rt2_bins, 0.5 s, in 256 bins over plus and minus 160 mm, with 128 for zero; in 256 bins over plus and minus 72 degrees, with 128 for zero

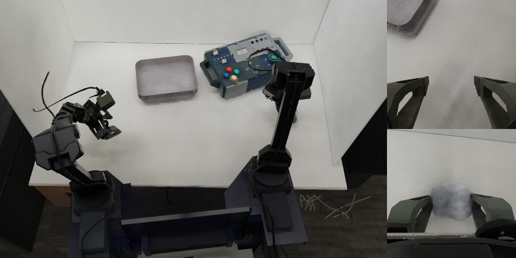R 282 -476 41, -7 -55 -83, -100 10 3, 56. L 252 227 155, 22 -50 -84, -91 -42 1, 68. Camera -425 15 1233, 50 -6 -86, -12 -99 0

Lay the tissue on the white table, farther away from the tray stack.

0 128 129 121 129 128 128 0 128 128 128 128 128 128 0
